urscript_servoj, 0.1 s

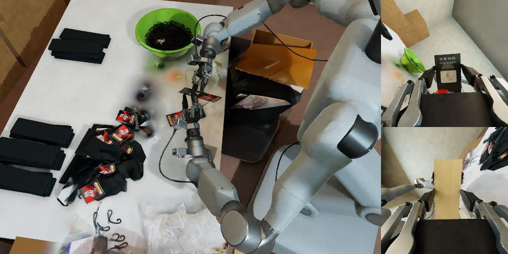R joints 10 59 -79 61 102 -25 -69, 464 60 264, -27 95 -15, 54 2 -84, 62. L joints 40 -39 35 -84 -116 -7 57, 487 89 279, 55 -77 33, -52 -1 85, 62. Camera 151 695 1192, 24 -45 -86, -87 -49 1
servoj([0.1791, 1.0211, -1.3759, 1.0626, 1.7791, -0.4367, -1.2072]) # right
rq_move(98) # right
servoj([0.6894, -0.6820, 0.6161, -1.4577, -2.0312, -0.1147, 0.9972]) # left
rq_move(97) # left

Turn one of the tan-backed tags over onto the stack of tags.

servoj([0.1805, 1.0200, -1.3757, 1.0666, 1.7806, -0.4373, -1.2044]) # right
rq_move(45) # right
rq_move(109) # left
